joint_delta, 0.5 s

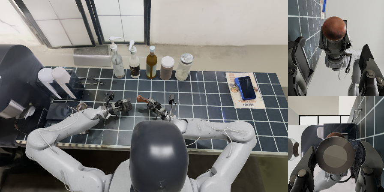R joints -158 52 137 -116 83 -35 -29, 474 17 129, 68 73 0, 0 0 -100, 56. L joints -24 -30 50 -101 -92 -40 -28, 462 136 132, 43 -90 0, 0 0 100, 72. Camera 16 22 1070, 46 3 -89, 5 -100 -1

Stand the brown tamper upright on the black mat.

R501501501500500498500460 L503502496500502502500501
